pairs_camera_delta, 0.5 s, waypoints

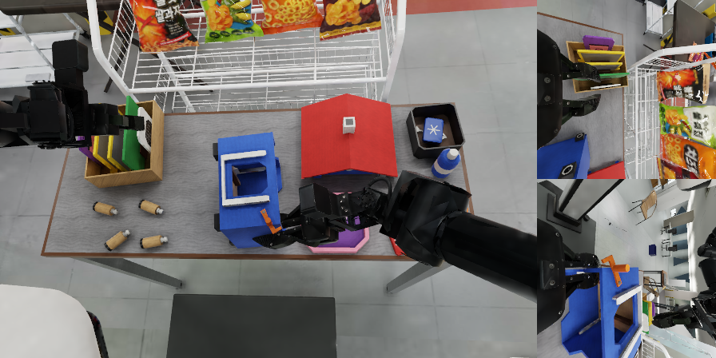R -21 116 775, -82 27 51, -7 -92 38, 6. L -295 -117 825, 15 -8 99, 99 -1 -15, 33. Camera 839, -12 -37 -92

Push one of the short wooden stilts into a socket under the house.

R: position x=+0 y=+0 z=+0 rotation rx=-0.1 ry=+0.0 rz=+0.0 grip=-6 | L: position x=-3 y=+90 z=-28 rotation rx=+7.2 ry=+13.1 rz=+26.1 grip=+7
